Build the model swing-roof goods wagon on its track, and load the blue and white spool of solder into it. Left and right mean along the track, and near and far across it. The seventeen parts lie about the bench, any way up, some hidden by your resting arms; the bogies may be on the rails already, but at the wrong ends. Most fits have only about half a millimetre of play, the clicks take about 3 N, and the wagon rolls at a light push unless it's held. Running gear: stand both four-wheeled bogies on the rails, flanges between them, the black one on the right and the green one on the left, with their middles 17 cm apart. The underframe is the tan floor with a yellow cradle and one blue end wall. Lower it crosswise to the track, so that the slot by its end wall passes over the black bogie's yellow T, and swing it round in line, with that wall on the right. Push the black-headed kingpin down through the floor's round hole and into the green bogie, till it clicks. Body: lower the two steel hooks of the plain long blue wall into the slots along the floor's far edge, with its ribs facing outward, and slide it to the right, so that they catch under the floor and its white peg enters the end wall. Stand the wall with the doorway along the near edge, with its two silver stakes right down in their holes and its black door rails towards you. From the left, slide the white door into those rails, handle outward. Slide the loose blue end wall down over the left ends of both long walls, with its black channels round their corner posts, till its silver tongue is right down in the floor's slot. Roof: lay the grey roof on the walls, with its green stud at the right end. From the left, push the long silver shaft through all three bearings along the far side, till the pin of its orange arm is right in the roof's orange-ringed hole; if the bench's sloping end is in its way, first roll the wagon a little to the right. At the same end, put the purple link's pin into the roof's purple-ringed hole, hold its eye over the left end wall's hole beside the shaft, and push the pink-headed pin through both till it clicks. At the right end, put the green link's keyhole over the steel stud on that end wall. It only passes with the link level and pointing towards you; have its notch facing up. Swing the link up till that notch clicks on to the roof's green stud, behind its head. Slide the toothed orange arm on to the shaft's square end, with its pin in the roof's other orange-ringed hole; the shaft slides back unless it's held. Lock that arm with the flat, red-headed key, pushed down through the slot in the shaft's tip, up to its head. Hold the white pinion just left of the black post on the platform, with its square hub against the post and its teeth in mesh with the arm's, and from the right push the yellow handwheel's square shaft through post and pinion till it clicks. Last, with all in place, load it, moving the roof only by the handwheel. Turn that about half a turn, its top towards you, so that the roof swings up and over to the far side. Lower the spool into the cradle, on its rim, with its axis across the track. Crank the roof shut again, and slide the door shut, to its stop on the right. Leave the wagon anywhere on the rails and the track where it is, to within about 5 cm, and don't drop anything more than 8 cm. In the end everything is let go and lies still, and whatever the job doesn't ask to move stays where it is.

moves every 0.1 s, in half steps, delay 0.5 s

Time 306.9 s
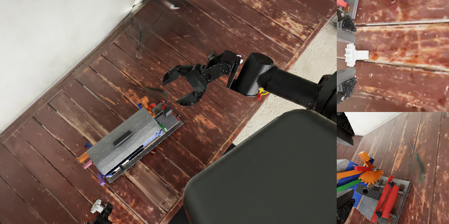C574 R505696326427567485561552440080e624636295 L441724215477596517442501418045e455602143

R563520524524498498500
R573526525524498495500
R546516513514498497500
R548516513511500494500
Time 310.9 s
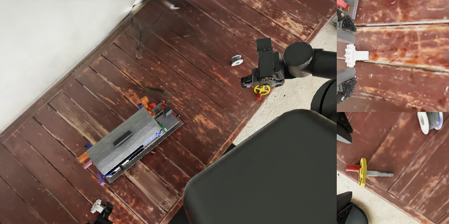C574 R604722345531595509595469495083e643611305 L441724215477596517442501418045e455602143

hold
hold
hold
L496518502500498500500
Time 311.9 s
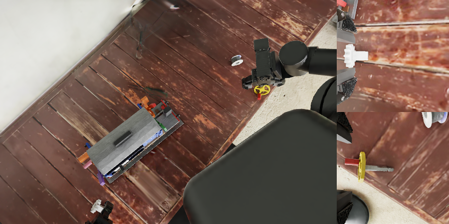C574 R606723345537593508593464496083e641610309 L441727216477596517443501418045e455604144

L494516500
L494514500
L496514502
L494512500
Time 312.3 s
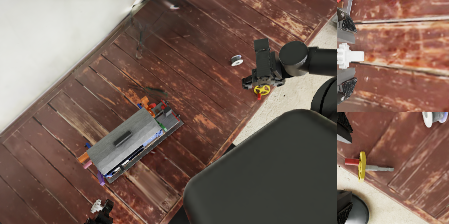C574 R606723345537593508593464496083e641610309 L440731216477596517443501418045e455607146

L496506499499500501460
L497502497499500501460
L499502499500500500464
L497500500500500500481
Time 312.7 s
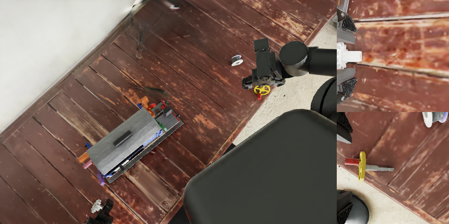C574 R606723345537593508593464496083e641610309 L439734217477596517443501418045e456609148

L497500500500500500481
L497500500500500500481
L499470501
L500440503
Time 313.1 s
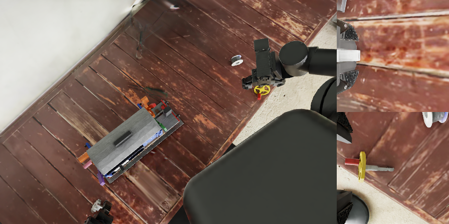C574 R606723345537593508593464496083e641610309 L439734217477596516443500418020e455609148

L495442506
L498442517506498500490
Re498488517 L505434524508496500490
Re498484520 L502426530508496500490
L501452520506498500490
L499452521506498500490
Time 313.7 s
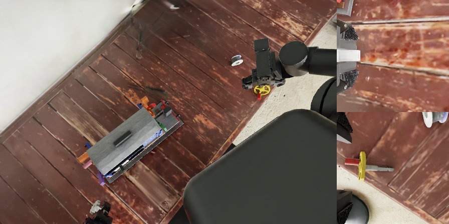C574 R606723345537593508593464496083e641610310 L439727217477596516443500418020e455605146

L505440524507496498490
L502428532510496498490
Re495484520 L499450521506498500490
Re495484520 L499450521506496500490
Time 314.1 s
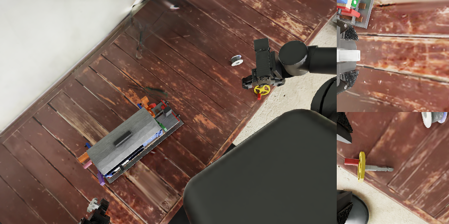C574 R606723345537593508593464497083e641609311 L441715221478595520445505417020e454599143

L505438524507496498490
L504428531510496498490
L499450521507498501490
L501452523507496501490
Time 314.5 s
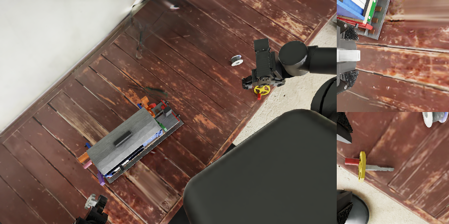C574 R606723345536593508593464496083e641608312 L442704226479595524447509416020e454594141

Re495488517 L507440528507496498490
Re495486517 L507428537510496498490
L501450525508496500490
L505460532510494498490
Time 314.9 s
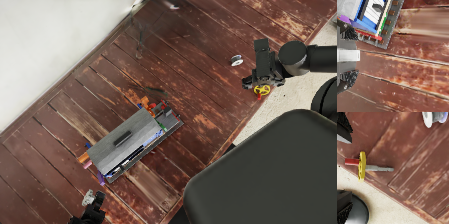C574 R606723344537593508593464497083e641607314 L443693230479594528449514415020e454589139

L514456546515492495490
L517448560518492495490
L511468538511494497490
Re493488516 L514486543514492494490
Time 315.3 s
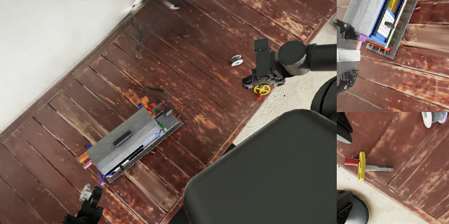C574 R606723345537593508593464497083e640605315 L445683236480593532452519414020e454586139

Re493488516 L519494559520488491490
L526498560518488490490
L527498559518486490490
L529498566522484488490
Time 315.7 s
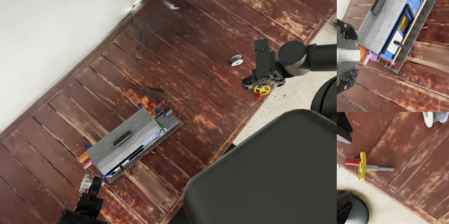C574 R606723345537593508593464496083e640605316 L447675244481590539458529414020e454587140

L524500545515490490490e507548513
L522502540512490490490e510550512
L516500550518482490490
Re493492513 L522500556519482485490
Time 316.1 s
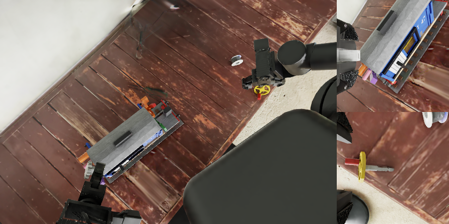C574 R606723345537593508593464497083e640604317 L450674256481585549469542415020e453594143

Re495490514 L523504549519482482490
L520502543518480484490
L522502538515482484490
L515502522510490490490
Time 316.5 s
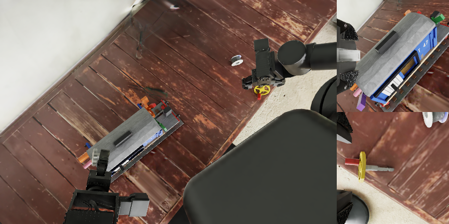C574 R606723345537593508593464496083e640603317 L455674267482579558481555419020e454604147

L512502519507488490490
L513502521510484487490
L515500517508490488490
L512502511507490490490
